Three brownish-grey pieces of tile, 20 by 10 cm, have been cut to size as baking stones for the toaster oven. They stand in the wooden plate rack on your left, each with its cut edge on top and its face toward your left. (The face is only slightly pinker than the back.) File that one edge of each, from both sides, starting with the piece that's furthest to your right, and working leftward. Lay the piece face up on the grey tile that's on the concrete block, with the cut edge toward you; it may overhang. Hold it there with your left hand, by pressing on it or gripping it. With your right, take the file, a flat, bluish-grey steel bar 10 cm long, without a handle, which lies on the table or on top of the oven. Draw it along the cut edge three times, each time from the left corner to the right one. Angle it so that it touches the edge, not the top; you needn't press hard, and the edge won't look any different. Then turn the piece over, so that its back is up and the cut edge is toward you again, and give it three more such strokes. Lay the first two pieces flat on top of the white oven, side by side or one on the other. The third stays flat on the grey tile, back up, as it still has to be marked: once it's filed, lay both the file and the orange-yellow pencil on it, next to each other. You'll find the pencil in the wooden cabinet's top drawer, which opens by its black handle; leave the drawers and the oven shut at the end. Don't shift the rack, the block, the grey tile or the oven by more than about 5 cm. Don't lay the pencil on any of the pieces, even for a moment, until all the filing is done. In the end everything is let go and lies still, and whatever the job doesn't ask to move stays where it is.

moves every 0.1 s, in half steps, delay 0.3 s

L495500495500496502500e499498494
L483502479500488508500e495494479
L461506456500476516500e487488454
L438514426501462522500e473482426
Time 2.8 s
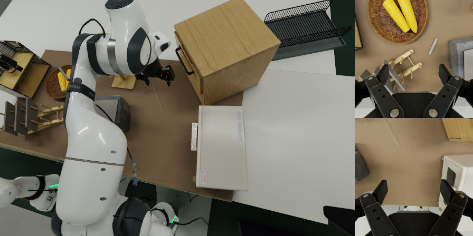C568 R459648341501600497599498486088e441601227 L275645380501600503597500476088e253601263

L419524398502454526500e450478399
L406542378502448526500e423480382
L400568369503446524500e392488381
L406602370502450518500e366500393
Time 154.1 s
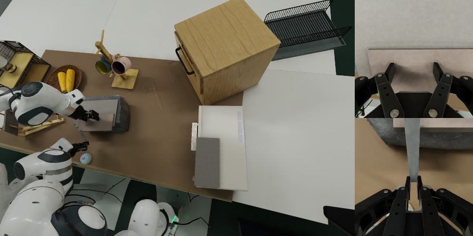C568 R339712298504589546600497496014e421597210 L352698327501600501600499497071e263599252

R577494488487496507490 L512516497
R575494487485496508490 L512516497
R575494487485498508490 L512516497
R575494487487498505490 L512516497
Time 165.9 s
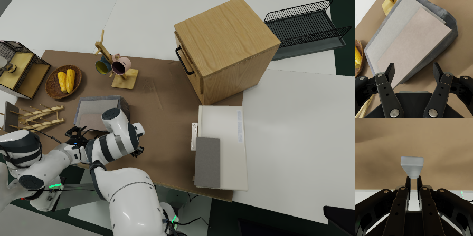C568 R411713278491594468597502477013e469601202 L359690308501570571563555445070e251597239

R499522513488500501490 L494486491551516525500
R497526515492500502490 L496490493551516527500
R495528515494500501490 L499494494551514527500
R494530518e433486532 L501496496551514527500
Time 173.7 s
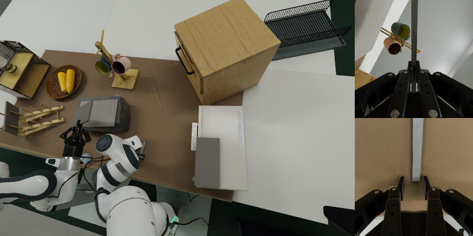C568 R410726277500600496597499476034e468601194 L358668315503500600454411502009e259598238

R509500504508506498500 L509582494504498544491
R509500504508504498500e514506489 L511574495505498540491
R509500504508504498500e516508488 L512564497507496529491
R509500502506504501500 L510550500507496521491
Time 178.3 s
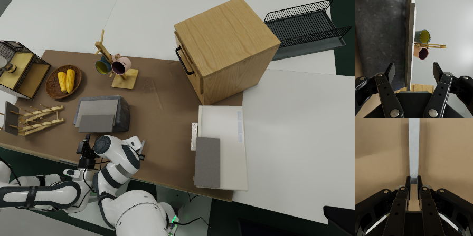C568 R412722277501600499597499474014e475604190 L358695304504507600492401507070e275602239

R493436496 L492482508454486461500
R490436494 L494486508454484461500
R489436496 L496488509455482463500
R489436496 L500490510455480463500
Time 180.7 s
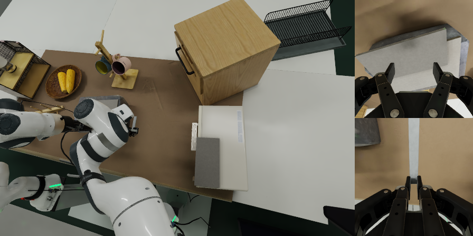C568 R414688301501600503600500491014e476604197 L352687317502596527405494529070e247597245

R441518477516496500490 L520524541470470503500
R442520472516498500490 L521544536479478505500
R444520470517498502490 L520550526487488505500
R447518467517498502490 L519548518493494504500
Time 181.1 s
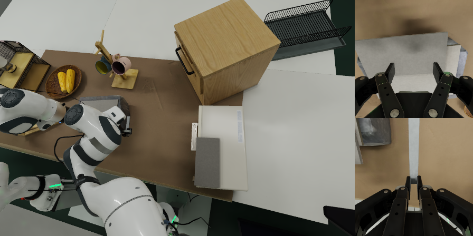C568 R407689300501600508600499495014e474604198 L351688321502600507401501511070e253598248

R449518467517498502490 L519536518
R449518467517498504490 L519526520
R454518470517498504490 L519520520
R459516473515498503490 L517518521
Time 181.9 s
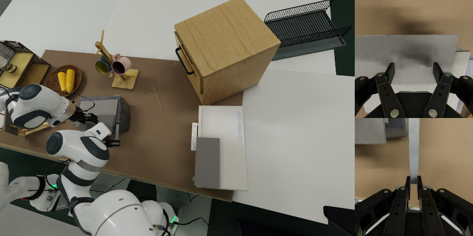C568 R393692291503598519600498496014e475604195 L352696322499600500400499505070e261599251

R479510490509498502490e484494477 L514516517
R477510489509498502490e484494477 L514516517
R477512489509498502490 L514516517
R479514490509498502490 L514516517
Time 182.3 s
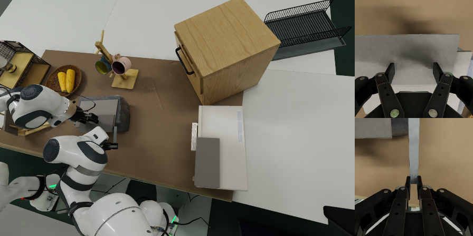C568 R390693288502598522600499495014e475604194 L352697323498600500400498505070e262599251

R484514493507498503490 L514514517
R489512498505498503490 L514514517
R492510500 L514512517
R492508502 L514512517
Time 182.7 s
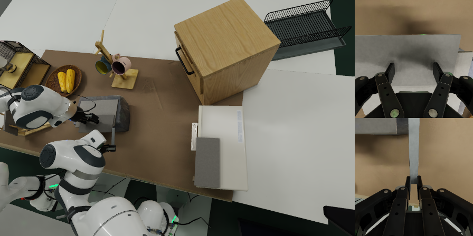C568 R388693287503597524600499495014e474604193 L352698323498600500400498505070e262599251

R492508502 L512510516
R494508501 L509508512
R496506501 L509508512
R496504501 L507510511
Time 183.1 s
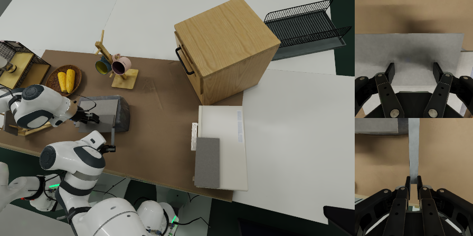C568 R388694287502597525600499495014e474604192 L353698323500600500400500504070e262599251

R496502501 L507510511
L506510509
L506510509
R500500500 L500500500
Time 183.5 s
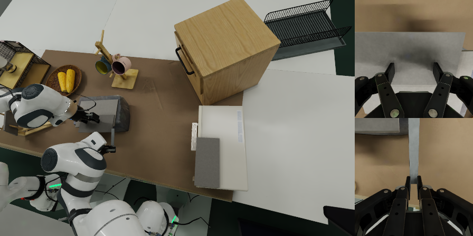C568 R387695286501596527600500496014e473603191 L353698324500600499400501504071e262599251

hold
hold
hold
L500504500
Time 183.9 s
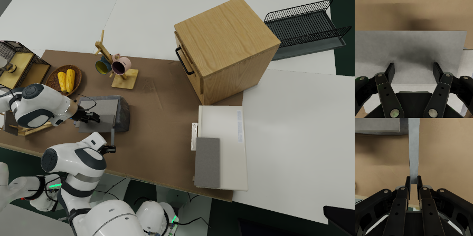C568 R387695286501596527600500496014e473603191 L353698324501600500400501504071e263599251

L500508500
L500512500
L500516500
L500516500
L500516500
L500516500
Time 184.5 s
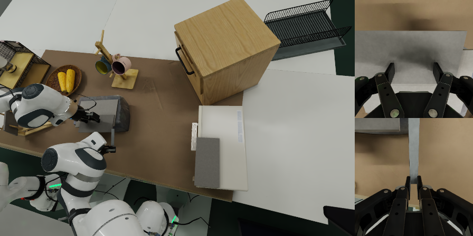C568 R387695286501596526600500496014e473603191 L353698324501600500400501504071e263599251

L500516500
L500516500
L500516500
L500516500
L500516500
L500516500
L500516500
L500516500
L500516500
L500516500
R471504500 L500516500
R441506501 L500516500
R423508504 L500516500
R403510506504502499490 L500516500
R394510510506504501490 L500516500
R388510512506504501490 L500516500
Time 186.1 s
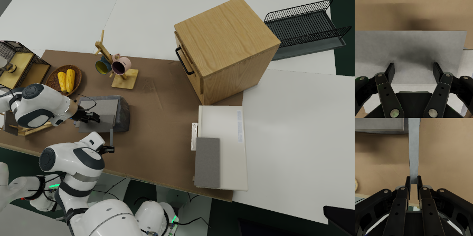C568 R384695286501597526600500497014e471602192 L353698324501600500400501504071e263599251

R411508513504504501490 L500516500
R411508513509506502490 L500516500
R409510513513506503490 L500516498
R398512511515504503490 L500516500
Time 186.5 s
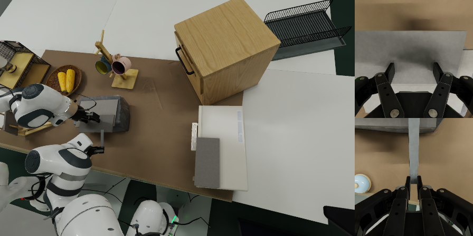C568 R371696286501596527600499498014e461598197 L353698324501600500400501504071e263599251

R416510509513504503490 L500516500
R415516514519504502490 L500516500
R412520518523504503490 L500516500
R404522520529504501490 L500516500
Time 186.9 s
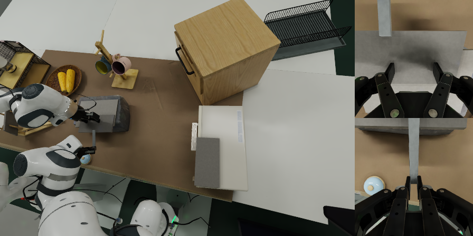C568 R359697286502595531600499498014e450596201 L353698324501600500400501504071e263599251

R418520517525504502490 L500516498
R414524520525502502490 L500516500
R412528527527502502490 L500516498
R416526528528502504490 L500516500
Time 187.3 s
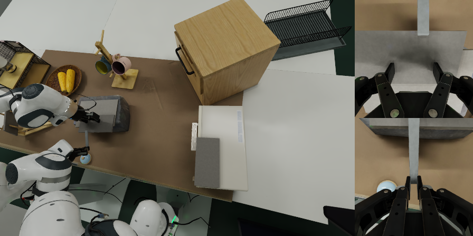C568 R348700287502592539600499497014e440595203 L353698324501600500400501504071e263599251

R430524525521502503490 L500516498
R443520521513502505490 L500516500
R463512519510500506490 L500516498
R477506518508500506490 L500516498
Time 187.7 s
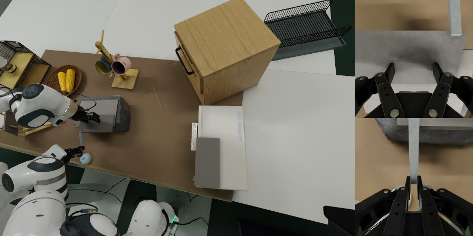C568 R337704289504587549600498496014e429596205 L353698324501600500400501504071e263599251

R503502514503500505490 L500516498
R523502511499500506490 L500516498
R545500508496500507490 L500516498
R567500505491500506490 L500516498
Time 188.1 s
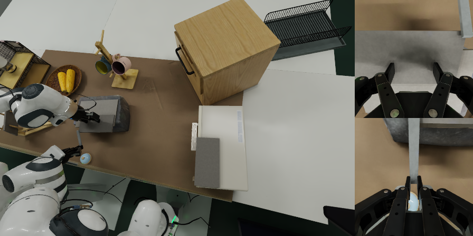C568 R333707291504586551600497496014e423597207 L353698324501600500400501504071e263599251

R583498497489498507490 L500516498
R592496491487498507490 L500516498
R593494485485498508490 L500516498
R592494479484498510490 L500516498
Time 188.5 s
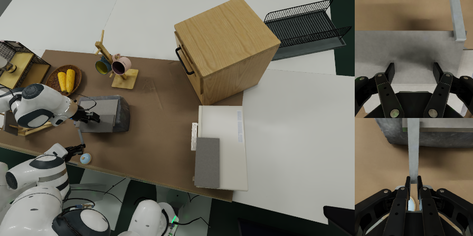C568 R337708293505586550600497495014e425596207 L353698324501600500400501504071e263599251

R589494477484498510490 L500516498
R587496476486496509490 L500516498
R587496476486496509490 L500516498
R585496476485496508490 L500516498
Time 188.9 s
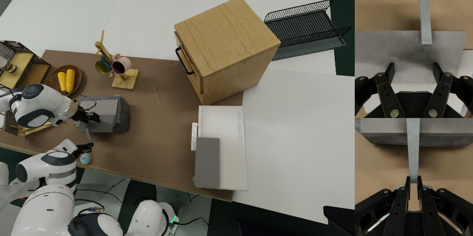C568 R350707294506590544600496494014e433595206 L353698324501600500400501504071e263599251

R585496476485498508490 L500516498
R584496474485498508490 L500516498
R586496474485498506490 L500516498
R588498473485498506490 L500516498
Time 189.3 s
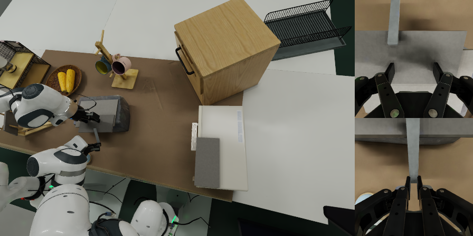C568 R361707294504592538600497495014e443595203 L353698324501600500400501504071e263599251

R588498473485498506490 L500516498
R586498472485498506490 L500516498
R580498471487498505490 L500516498
R569500472489498507490 L500516498
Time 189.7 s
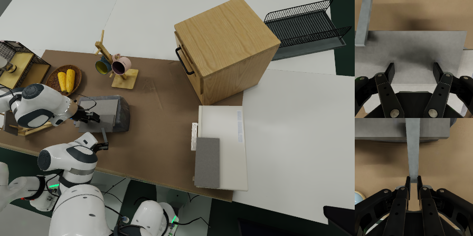C568 R373706293504595532600498495014e452596201 L353698324501600500400501504071e263599251

R558500474489498507490 L500516498
R537502475493498506490 L500516498
R527482465495498505490 L500516498
R518464455497498505490 L500516498
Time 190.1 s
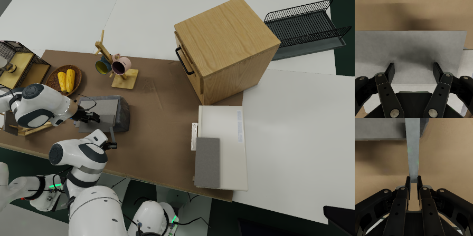C568 R384706293504596527600498495014e460598198 L353698324501600500400501504071e263599251

R513466458 L500516498
R508474465499498506490 L500516498
R506488472 L500516498
R505500478 L500516498
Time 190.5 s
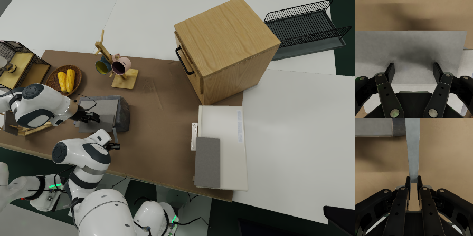C568 R388704291503597524600498495014e465600195 L353698324501600500400501504071e263599251

R506504480 L500516498
R504504483 L500516498
R505502487 L500516498
R504500491 L500516498
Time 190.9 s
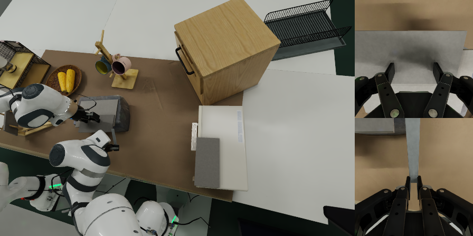C568 R388701289502597524600499496014e469601193 L353698324501600500400501504071e263599251

R503498495 L500516498
L500516498
L500516498
L500516498
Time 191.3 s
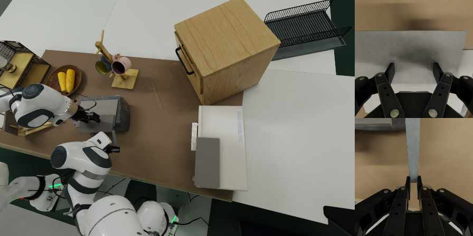C568 R389701287501597524600500496014e471602192 L353698324501600500400501504071e263599251

L500516498
L500516498
L500516498
L500516498
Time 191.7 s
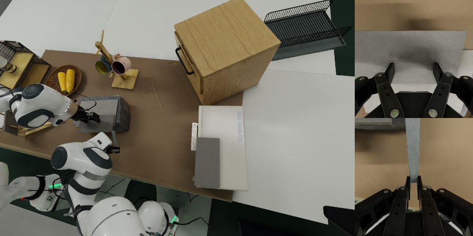C568 R389701286500597524600501496014e471602192 L353698324501600500400501504071e263599251

L500516498
L500516498
R470504505 L500516498
R440508508 L500516498
R412510510498500499490 L500516498
R412508512 L500516498
R403508516 L500516498
R395506518502506501490 L500516498
R385504518503506503490 L500516498
R405504516503506503490 L500516498
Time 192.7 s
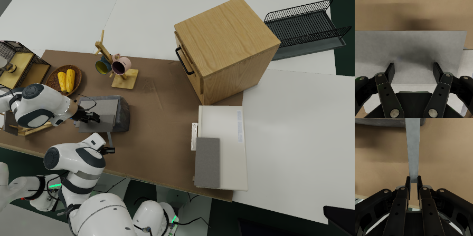C568 R381702286501597523600499499014e466600196 L353698324501600500400501504071e263599251

R403506516507506504490 L500516498
R400508519511506504490 L500516498
R387510518515506505490 L500516498
R405508516511506504490 L500516498
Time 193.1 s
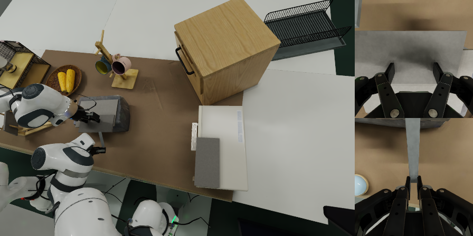C568 R369703286502597524600498499014e455597201 L353698324501600500400501504071e263599251

R404514520517506502490 L500516498
R402518527521506503490 L500516498
R392520531528506504490 L500516498
R407518526523504503490 L500516498
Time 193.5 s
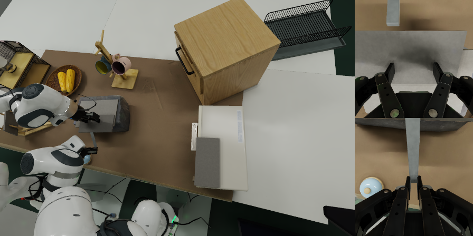C568 R358704287502596529600498498014e445595203 L353698324501600500400501504071e263599251

R406522530523504503490 L500516498
R402524537526504504490 L500516498
R406522538526504506490 L500516498
R420520535518504506490 L500516498
